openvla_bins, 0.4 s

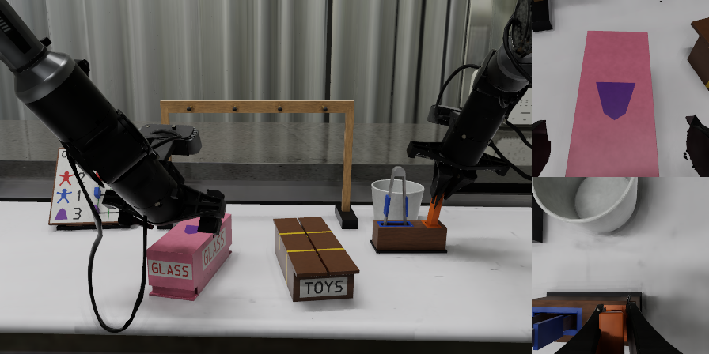R 286 23 811, -18 75 64, 98 19 6, 12. L -114 62 673, 18 43 88, 97 6 -23, 88. Camera 323, 0 -97 -25

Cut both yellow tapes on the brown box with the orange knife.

126 130 127 134 131 123 0 128 128 128 128 128 128 225
